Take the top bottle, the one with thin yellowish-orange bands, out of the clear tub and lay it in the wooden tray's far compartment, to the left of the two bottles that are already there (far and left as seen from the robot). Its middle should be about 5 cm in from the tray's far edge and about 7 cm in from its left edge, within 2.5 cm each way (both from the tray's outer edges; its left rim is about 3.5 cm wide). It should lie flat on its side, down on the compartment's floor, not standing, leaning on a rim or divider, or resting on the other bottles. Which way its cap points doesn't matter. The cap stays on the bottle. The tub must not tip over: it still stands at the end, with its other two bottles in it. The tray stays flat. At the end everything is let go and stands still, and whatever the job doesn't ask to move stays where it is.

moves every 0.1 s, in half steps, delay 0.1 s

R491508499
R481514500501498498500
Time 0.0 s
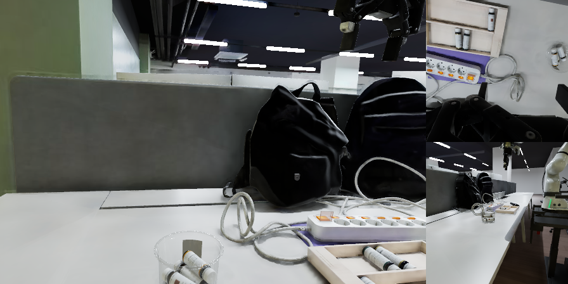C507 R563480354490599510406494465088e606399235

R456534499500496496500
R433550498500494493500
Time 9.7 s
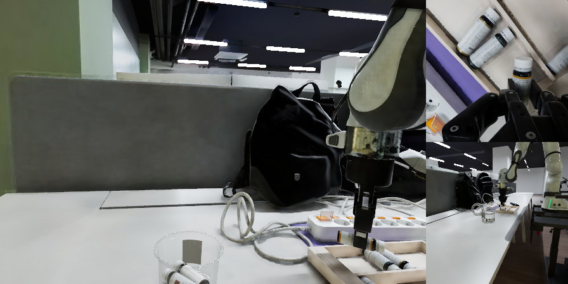C507 R576563368500600501450501413023e594406301

R502504501
hold
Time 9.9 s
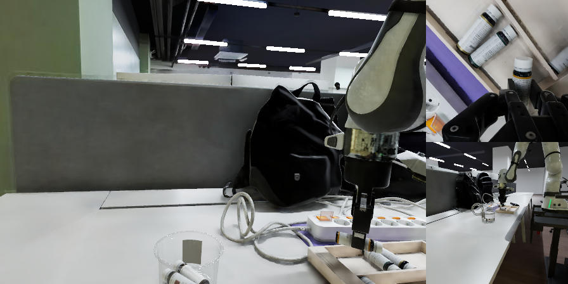C507 R576564368500600501450501413023e594407302

R502498497
R502496497
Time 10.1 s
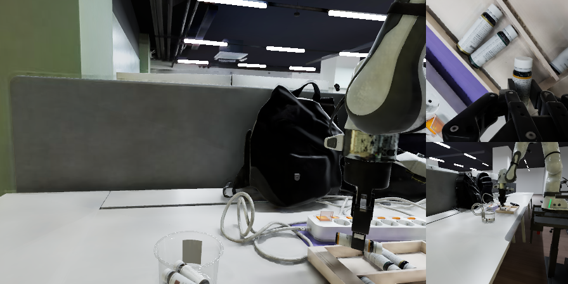C507 R576564368500600501450500413023e594407302

R502496497
R502496497
R502496497
R502496497
R502496497
R502496497
R502506497
R503516499
R503532499
R501546498500504500490
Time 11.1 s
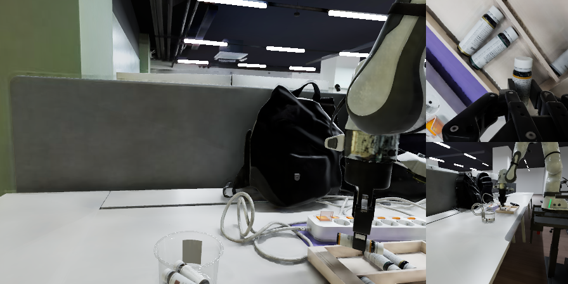C507 R577564368500600500451501413023e594407303

R496554500
R492556505502506504490
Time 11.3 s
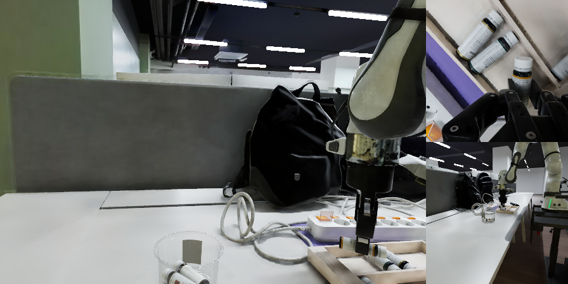C507 R578567367501600500451500413023e594408305

R489550510502506504490
R490542513503506502490
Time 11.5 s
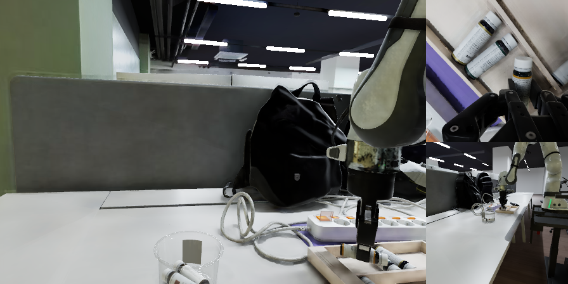C507 R578570366501600499451500413023e594410307

R489532514503506502490
R487522513503506502490
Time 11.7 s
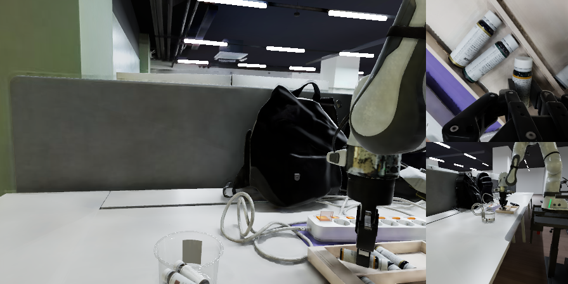C507 R578572366501600499451500413023e594411308

R488516511503506502490
R490512513503506502490
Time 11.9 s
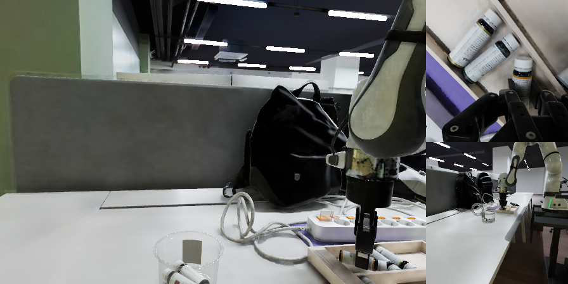C507 R578573367501600499450499413023e594412309

R491512511503504502490
R492512509503504502490
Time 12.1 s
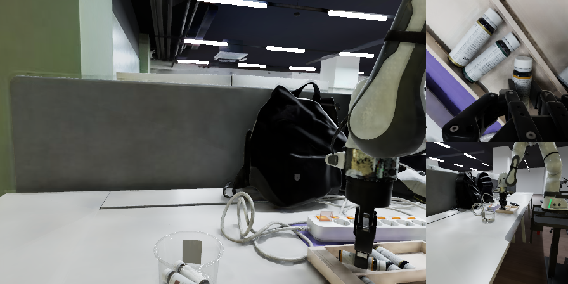C507 R578573367501600499450500413023e594412309

R491512506
R493510503
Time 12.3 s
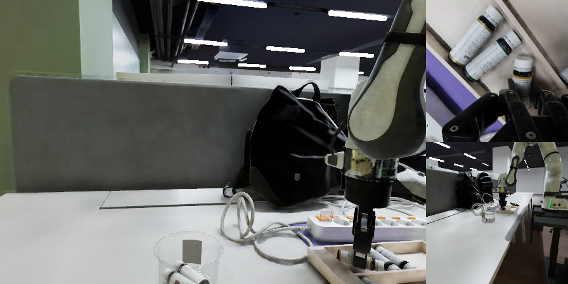C507 R577573367500600500449500414023e593412310

R496506502
hold
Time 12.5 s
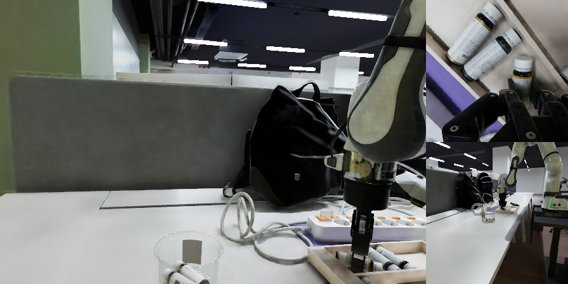C507 R577574368500600500449500414023e593413311

hold
hold
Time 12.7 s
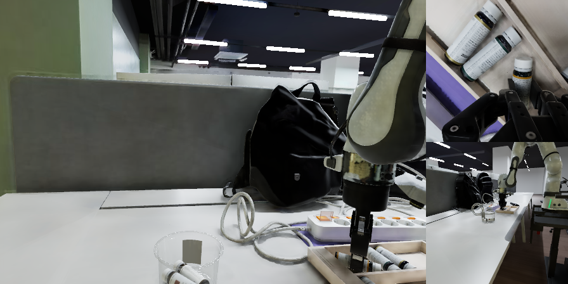C507 R577574368500600500449500414023e593413311

hold
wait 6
R501496498500500500521
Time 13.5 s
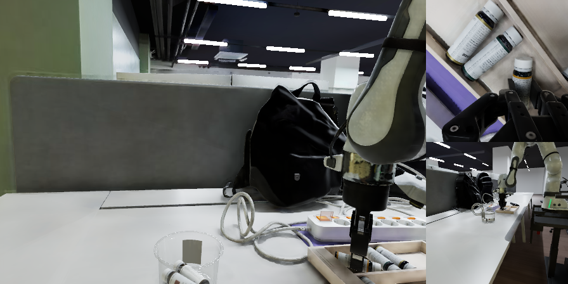C507 R577574368500600500449500414023e593413311

R501496498500500500521
R501496498500500500521
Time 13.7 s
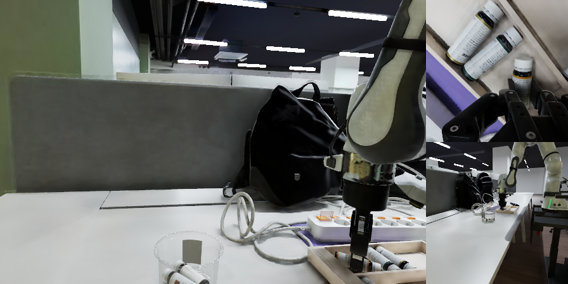C507 R577574368500600500449500414032e593413311

R501496498500500500512
R501488498
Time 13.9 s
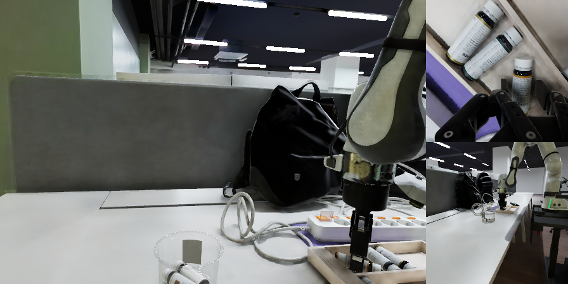C507 R577574368500600501449500414044e593413311

R501482498
R502460497
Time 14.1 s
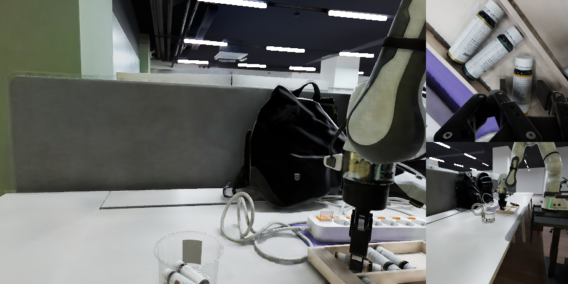C507 R577574369500600501449501414044e593413310

R501442494
R500416488497500501516
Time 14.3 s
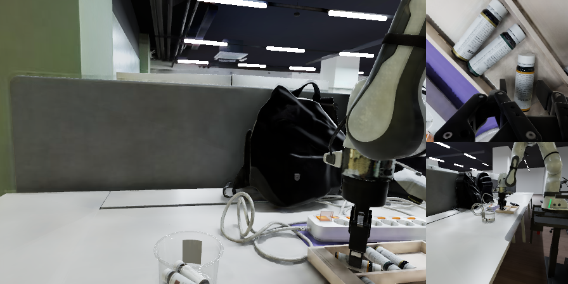C507 R577571370500600502449502414044e594411308

R501394484497500501516
R503382480497500501532
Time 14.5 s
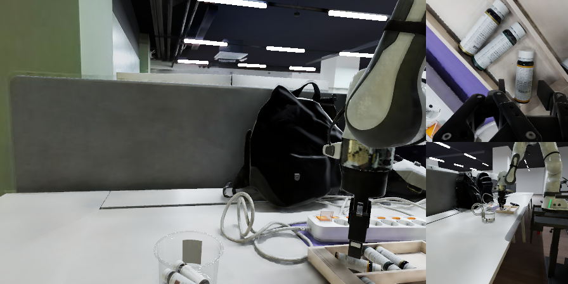C507 R576565371500600502448502414057e594408304

R505378477496500502523
R503400476496500502528
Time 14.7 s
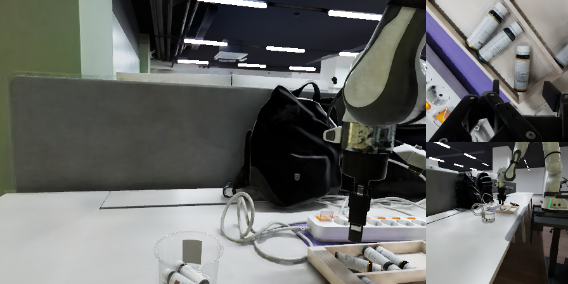C507 R576556371501600503448503415068e594404297

R503424476496498502520
R501458475496498502510
